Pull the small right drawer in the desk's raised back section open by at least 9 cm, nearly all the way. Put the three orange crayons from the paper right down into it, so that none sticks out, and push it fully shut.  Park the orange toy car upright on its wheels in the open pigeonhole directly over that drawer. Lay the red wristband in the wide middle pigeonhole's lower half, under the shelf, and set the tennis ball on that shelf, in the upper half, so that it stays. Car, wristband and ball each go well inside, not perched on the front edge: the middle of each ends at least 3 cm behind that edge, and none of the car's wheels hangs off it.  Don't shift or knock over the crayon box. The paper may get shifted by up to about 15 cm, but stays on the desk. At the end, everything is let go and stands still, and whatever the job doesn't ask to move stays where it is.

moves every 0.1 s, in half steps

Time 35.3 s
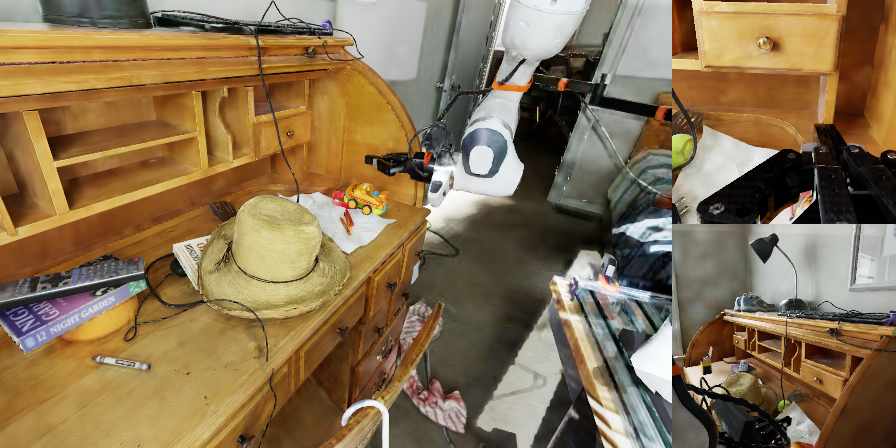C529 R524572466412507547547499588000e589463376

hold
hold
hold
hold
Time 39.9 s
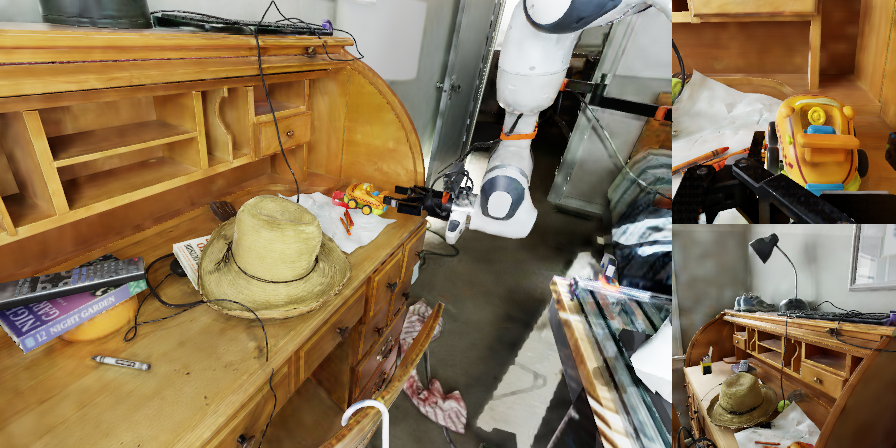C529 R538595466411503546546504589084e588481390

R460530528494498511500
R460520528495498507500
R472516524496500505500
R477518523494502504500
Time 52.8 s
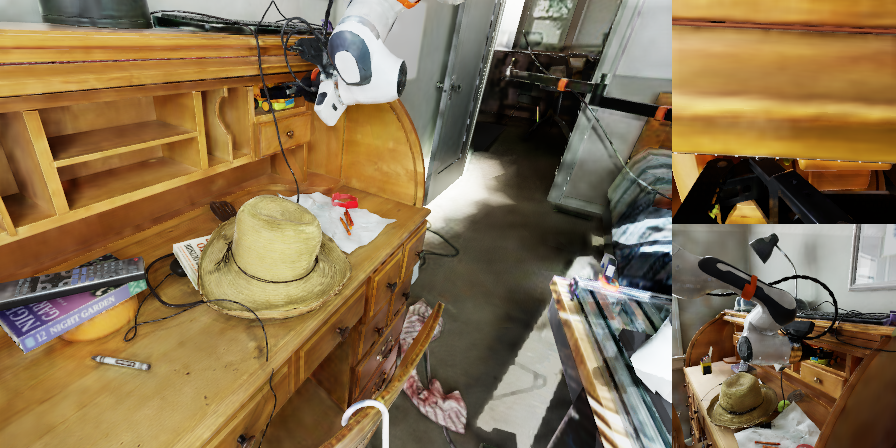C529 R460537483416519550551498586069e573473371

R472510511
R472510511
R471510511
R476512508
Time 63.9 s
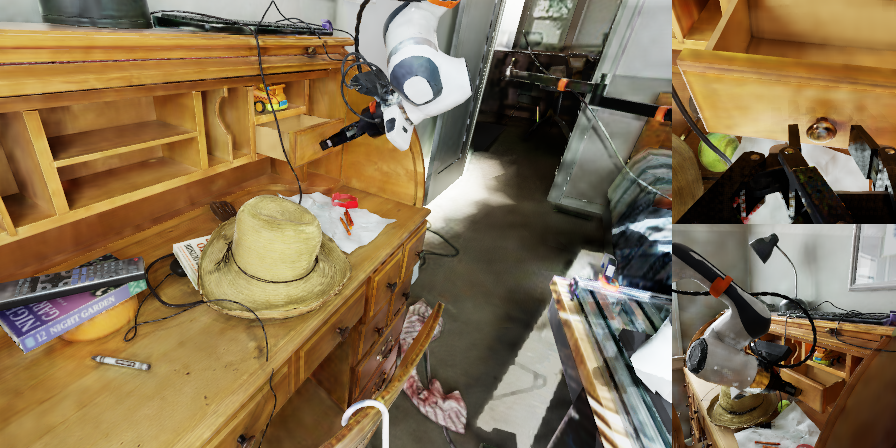C529 R497563463423553536543500590039e586455364

R492502499
R492502499
R494504500
R495504502
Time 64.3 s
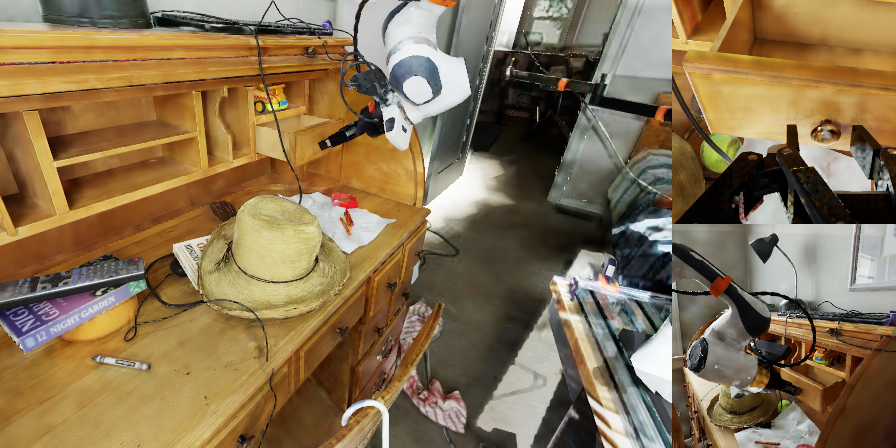C529 R497563463423553536542499591040e586455364

R497504503
R498502506
R498502506
R498502506
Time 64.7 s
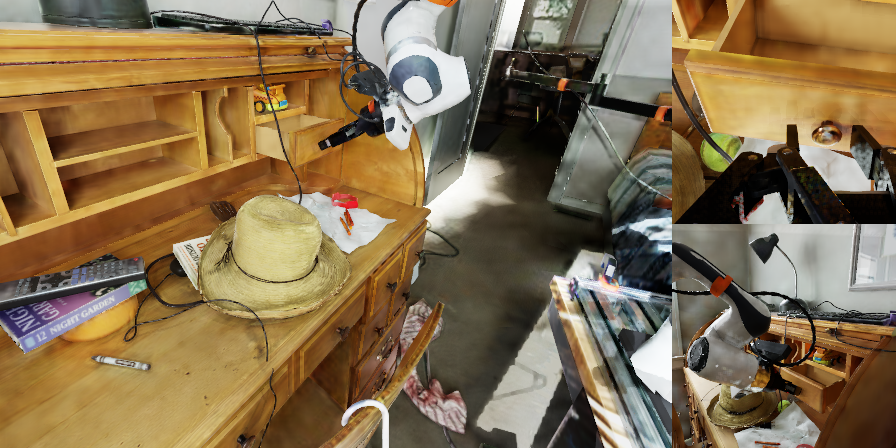C529 R496563462423553535541499591040e586455364

R518502492499502491500
R539502480499502480500
R558506468499502468500
R572504454498500459500
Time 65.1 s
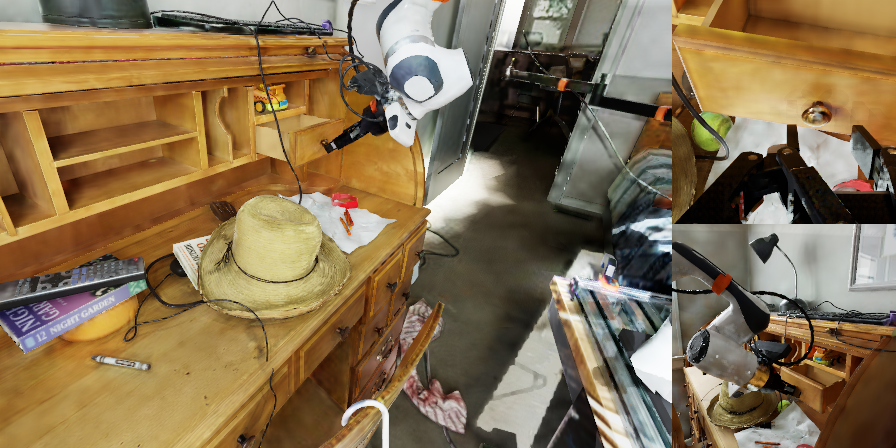C529 R501565462430561536541493591040e586455363

R579508448497498454500
R580512444498498452500
R559510454524466451500
R538506461546436451500
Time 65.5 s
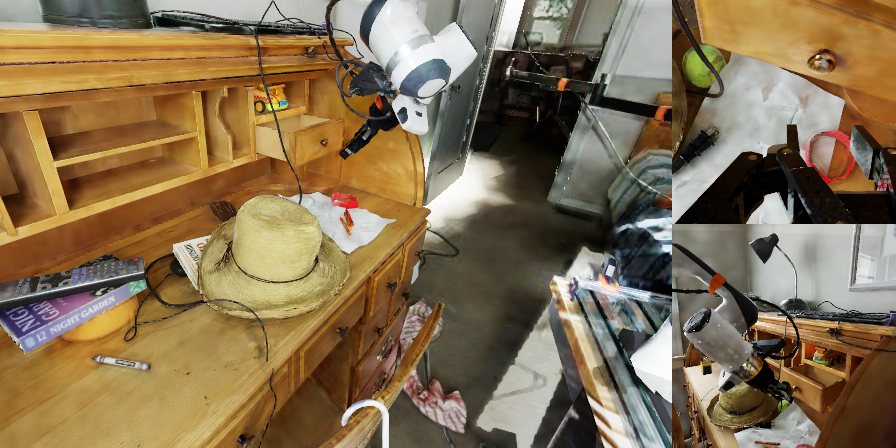C529 R510566459445575536530478593040e587452359

R524502470541438464500
R521500478552422462500
R519498482560412458500
R519498483551424465500
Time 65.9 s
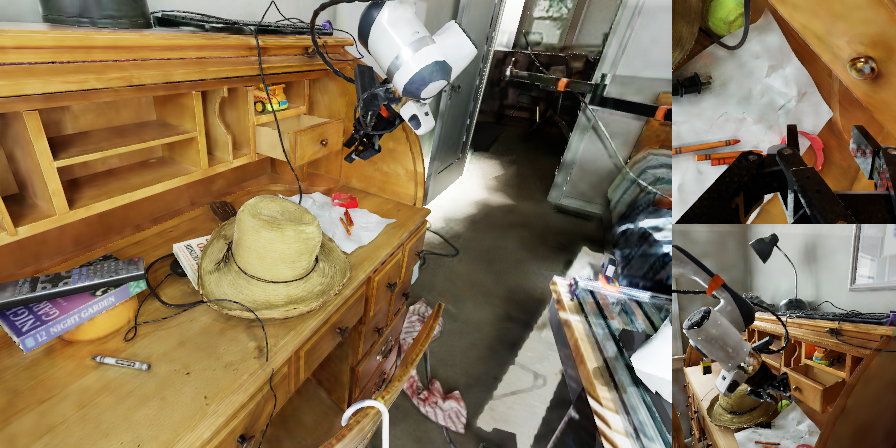C529 R510566457446577535494455589040e588451359

R519498483559416462500
R516498485564408457500
R516496485553424466500
R514496484559414462500
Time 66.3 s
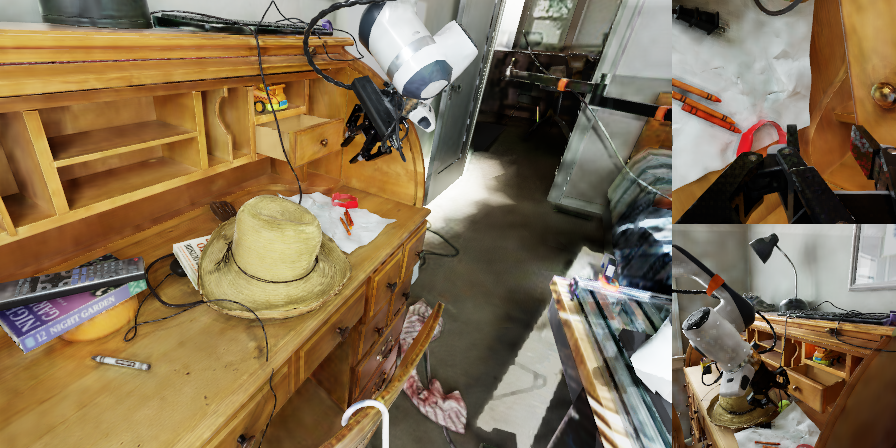C529 R511566457447577536447437557040e588451358

R514496484564406459500
R512496483550424467500
R515516482532448469493
R516534480519466466493
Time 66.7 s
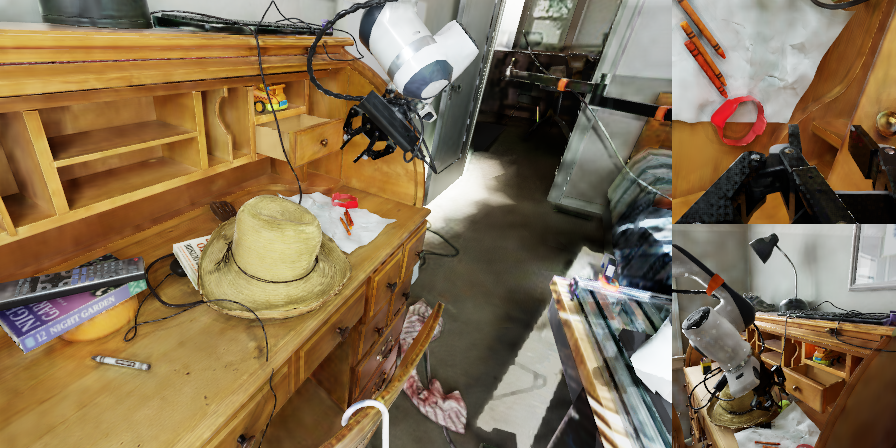C529 R511566457448577536424439521038e588451358

R519552482514472461500
R521568484512478455500
R522576487510482455500
R523580489510484455500
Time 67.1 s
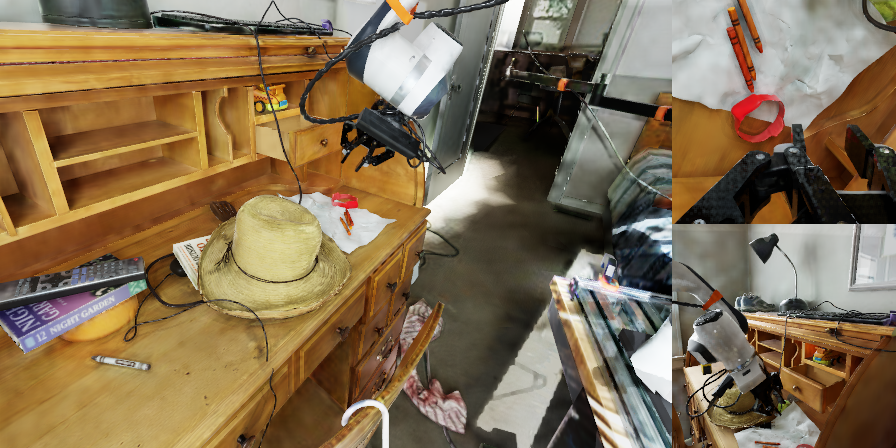C529 R512574456461585535410457504033e582454357

R526578492512486455500
R527576495512486455500
R525554496510492467500
R522550497507492470500
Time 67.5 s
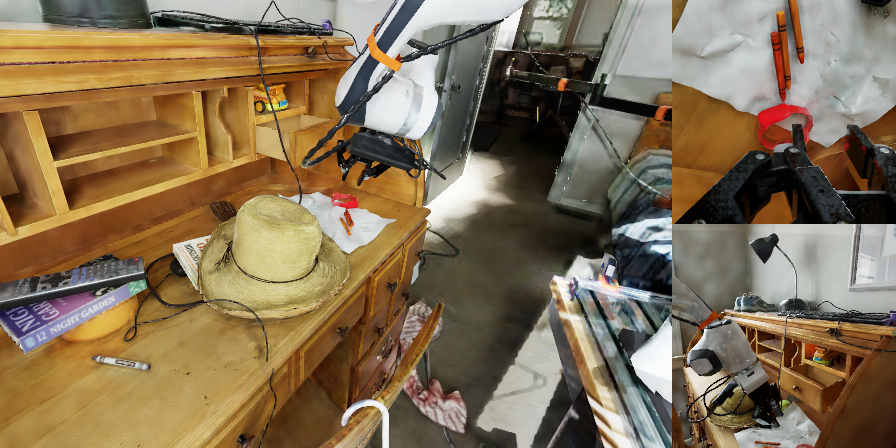C529 R514583455476589538403475496033e573460352

R522546499506492472500
R521544501506490472500
R517536500501492479500
R513534500501494481500
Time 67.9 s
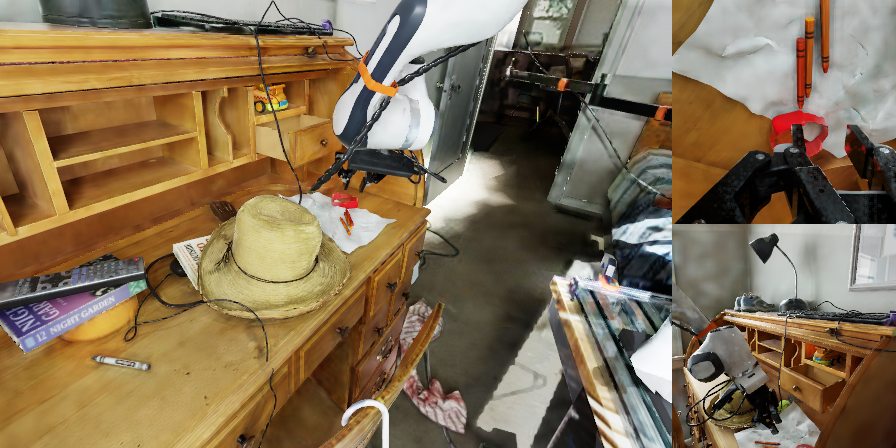C529 R516588454484590541401487491033e567464348

R512530502500496483500
R512530502500496483500
R510530502500494483500
R510532502500494483500
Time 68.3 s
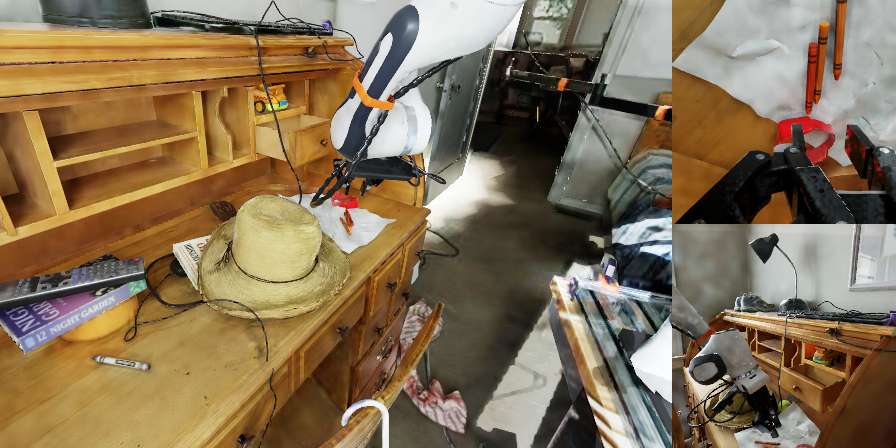C529 R516591455489590542401494488033e563467346

R512532502500496483500
R512526502498498487500
R510520502497498490500
R508514501496498492500
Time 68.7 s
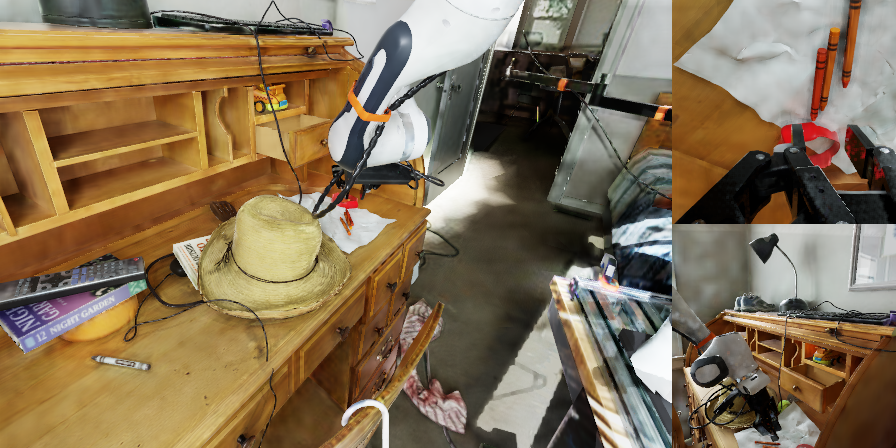C529 R517593455493590544401499487033e561470344

R509510499496500494500
R509508499495500496500
R510510497495500496500
R507508498
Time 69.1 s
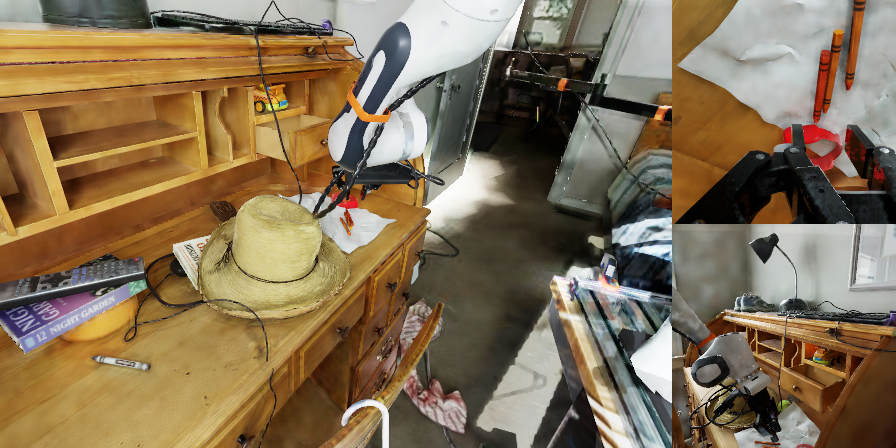C529 R517594455494590543401500487033e560471344

R506506500
R503504499
hold
hold
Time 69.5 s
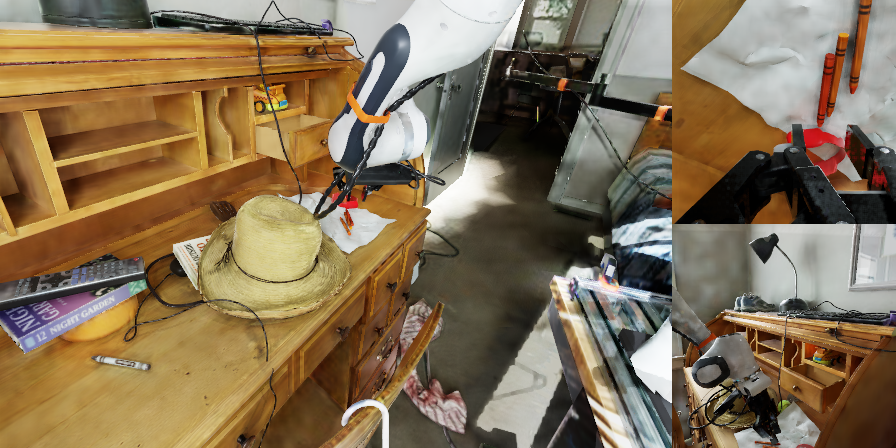C529 R518595455495591542401501487033e560471345

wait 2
R497512503
R495526509
R492542510
R491550512
R491550514
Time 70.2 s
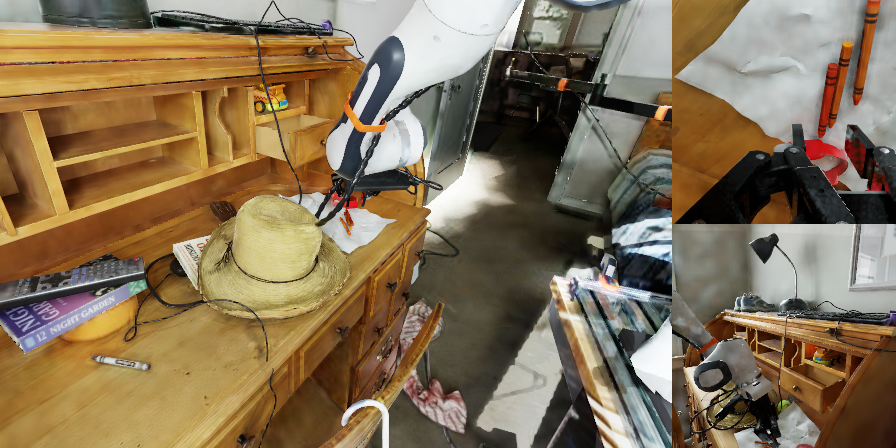C529 R518599455496591541401502486033e559474346

R491544514
R491536512
R490528509502502505500
R491520507502500507500
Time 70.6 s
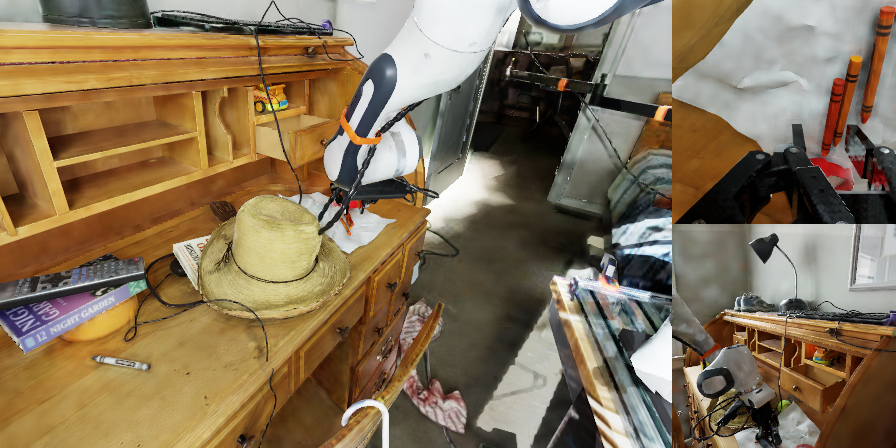C529 R517605456497591540401503486033e557478348

R491518507504500508500
R493520508504500508500
R495520507504500506500
R495516507504500506500
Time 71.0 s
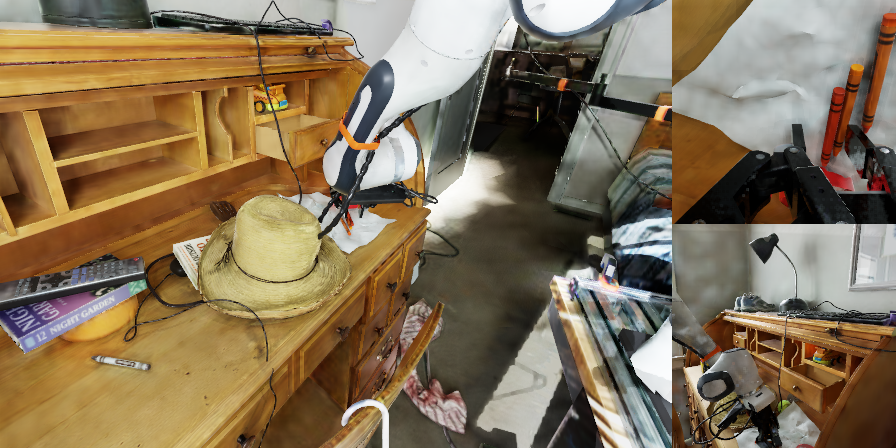C529 R517607456497591541401503486033e556480349

R495510507504500506500
R495508507502500505500
R497506508
R498506506
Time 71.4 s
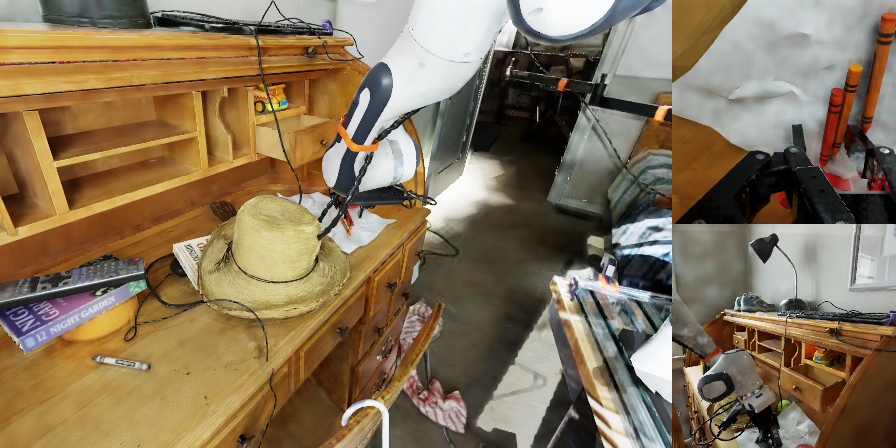C529 R517608456496591541401502486033e556480349

R498506506
R501504504
hold
hold
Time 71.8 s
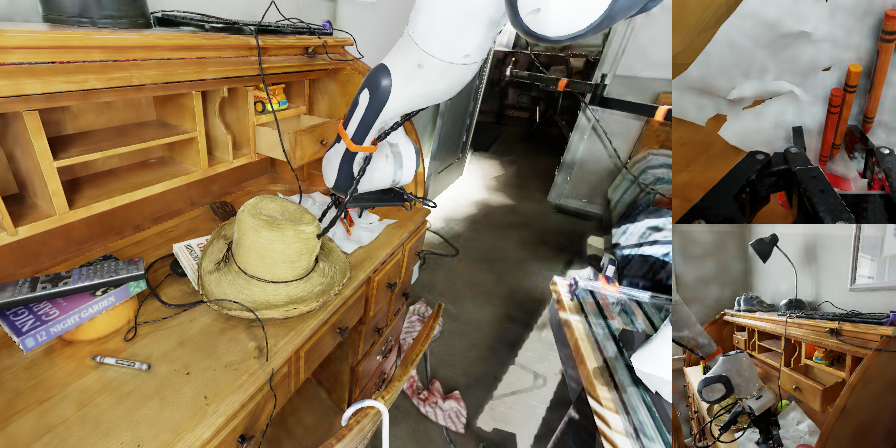C529 R516608457495591542401500486033e556481350

hold
hold
R500500500500500500467
R500500500500500500467
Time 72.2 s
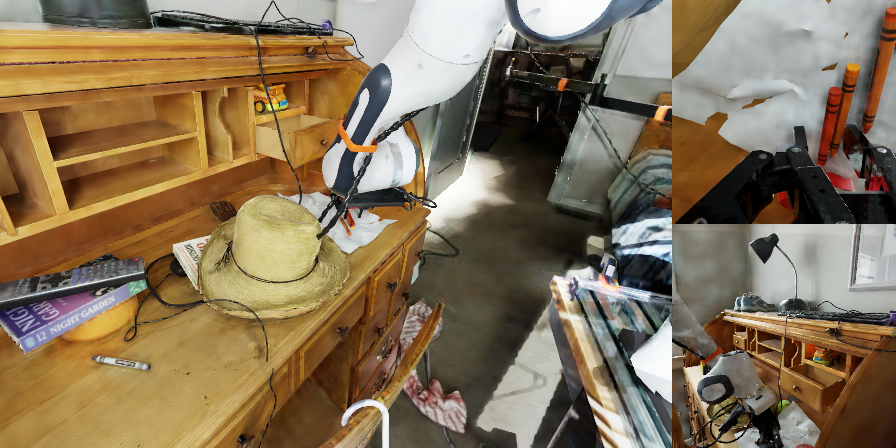C529 R517608457495591542401500486026e556481350

R501500498500500500470
R498502495500500500479
R496502494500500500486
R498500495500500500486
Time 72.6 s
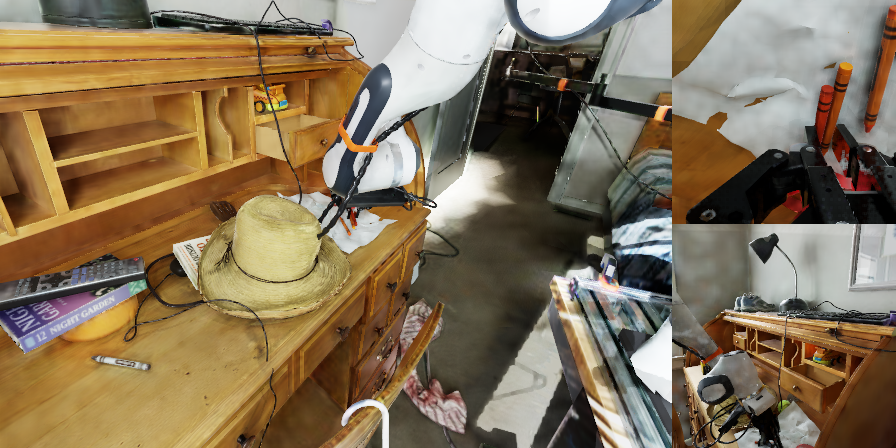C529 R517608457495591542401500486015e556481350

R498500495500500500486
hold
hold
hold
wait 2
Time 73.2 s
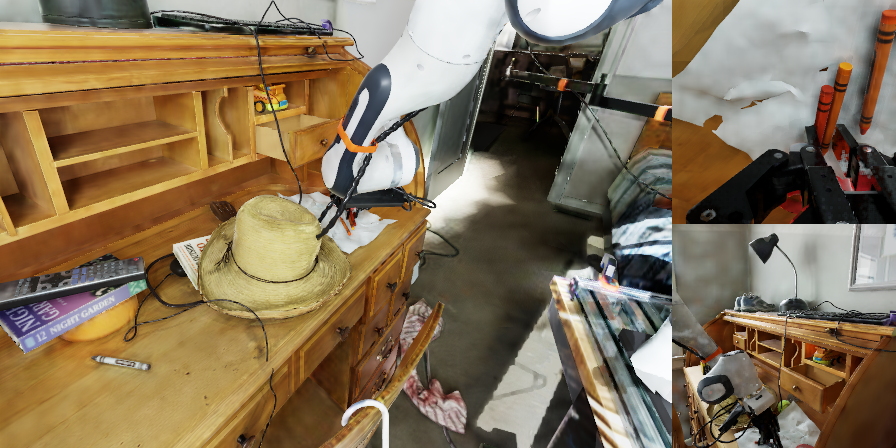C529 R516608457494591542401500486015e556481350

hold
R504500501
R504500501
R504500501
R504500501
R504500501
R504500501
R504500501
R504500501
R504500501
R504500501
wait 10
R498468499
R498434499
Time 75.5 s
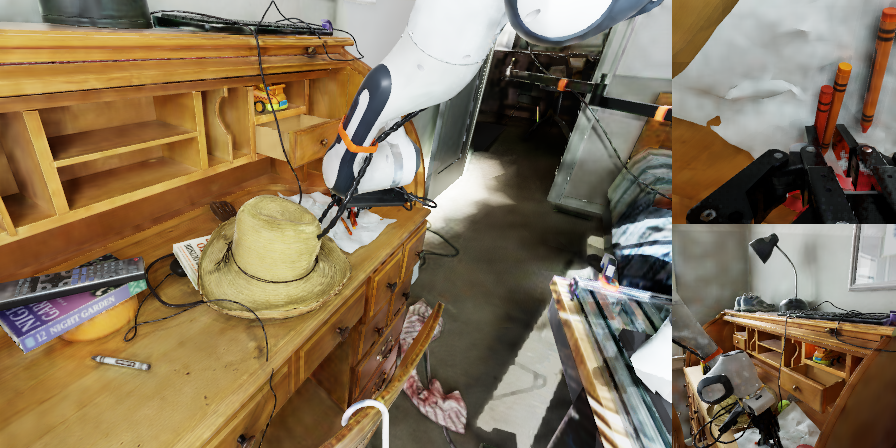C529 R517607458495590543401501486014e557480349

R491392497504488501490
R480358486505478504490
R477338477504470506490
R477328475504464506490
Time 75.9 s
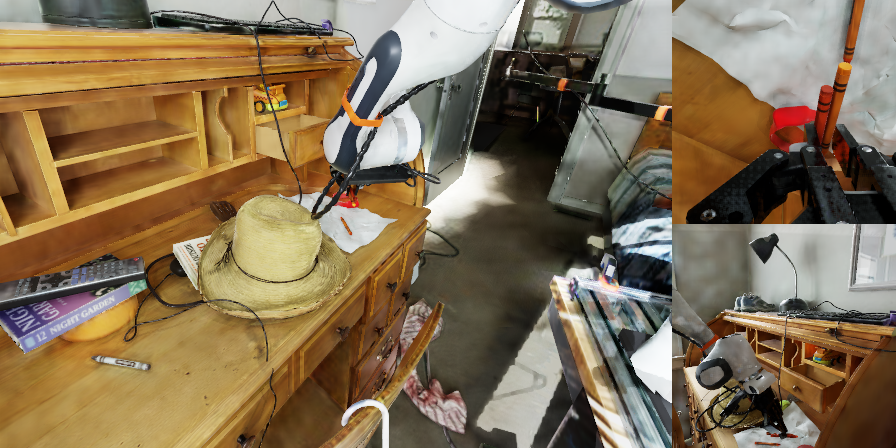C529 R514590460491587549402501479014e560472345

R482326474506460506490
R482328472506458506490
R482330472509458505490
R482330472509458505490
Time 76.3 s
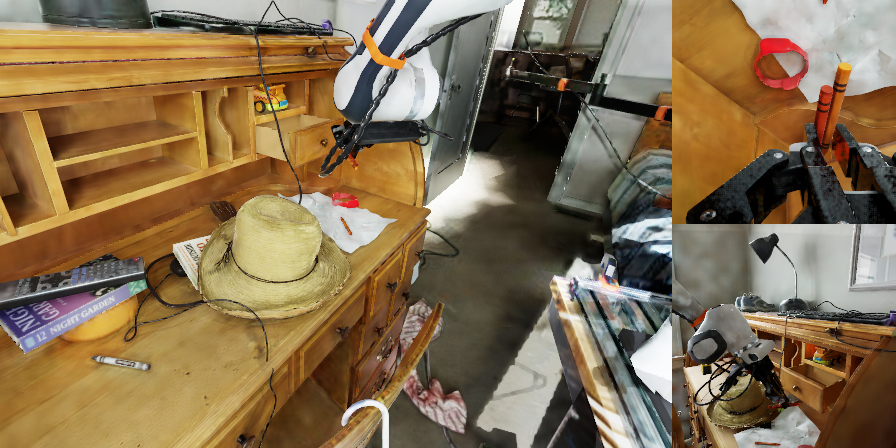C529 R511565460480583552407501463014e571458342

R474346478509460505490e612410496
R467360486507462505490e600428505
R455396507505470504490
R445422527503476503490
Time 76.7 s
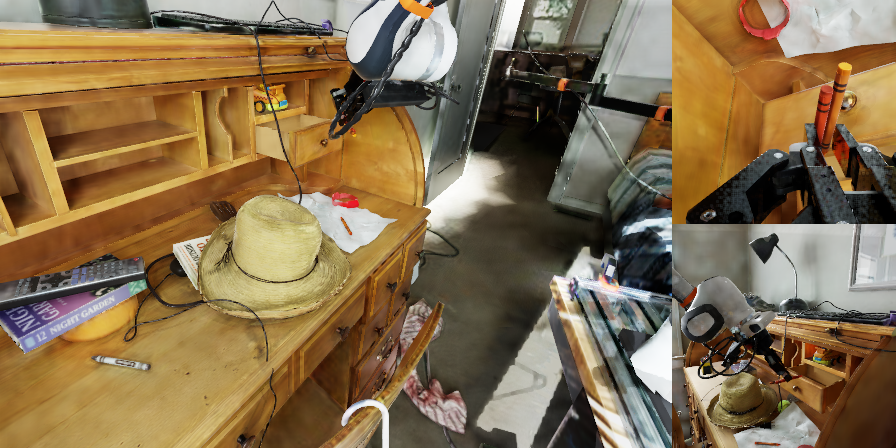C529 R507547460471580552413500451014e581450342

R451450529500482500490
R437468543501488498490
R427480554499490497490
R426488558501492498490
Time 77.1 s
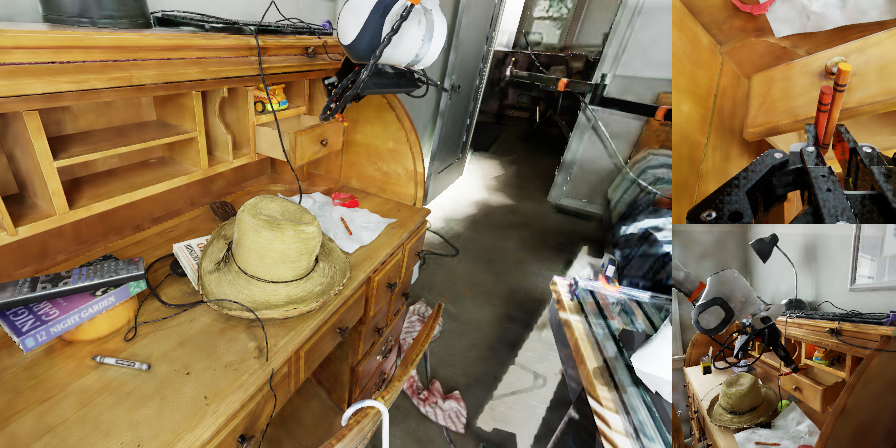C529 R500543465468580551415500448014e580451345

R418492568501494498490
R414494573501494498490
R418494568499494497490
R418494568499494497490
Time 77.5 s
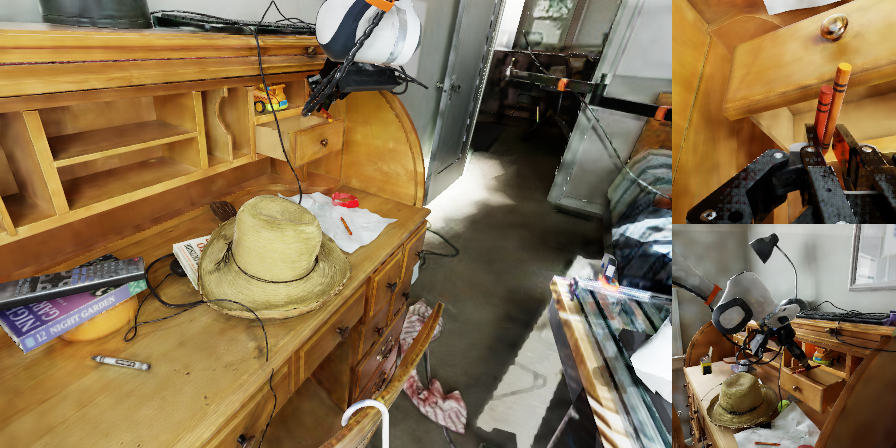C529 R492544474469580551415501447014e573459350

R418494566498494499490
R430494553498494499490
R441496540
R457498525496494499490
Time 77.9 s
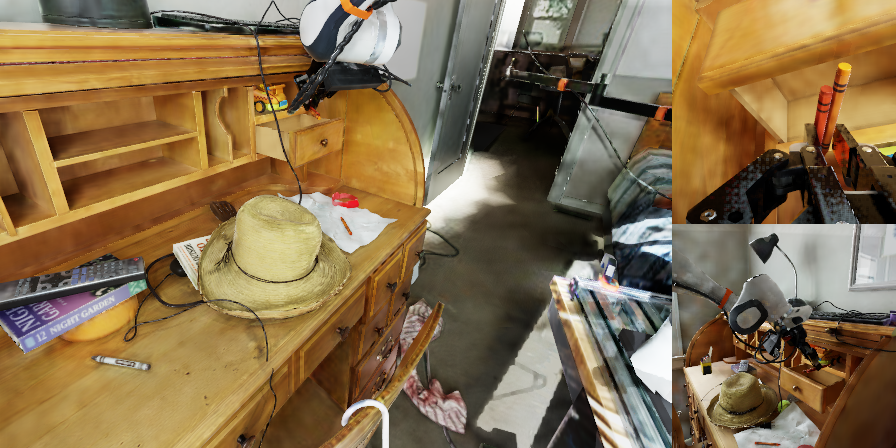C529 R485545480469580551416502446014e568466354

R465496513496496499490
R473494505496496499490
R476494502494496498490
R480494501494496498490
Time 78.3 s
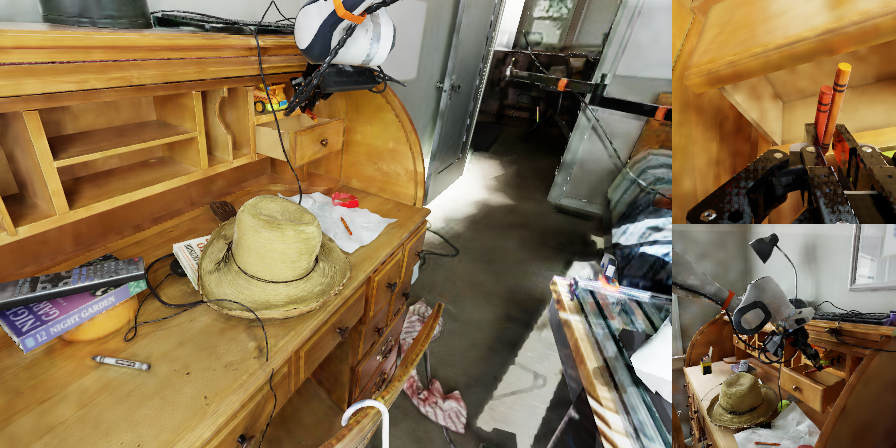C529 R483546481470581551417503445014e567468355

R482494502494496498490
R482504502494494498490
R482514502494494498490
R482532504493494495490
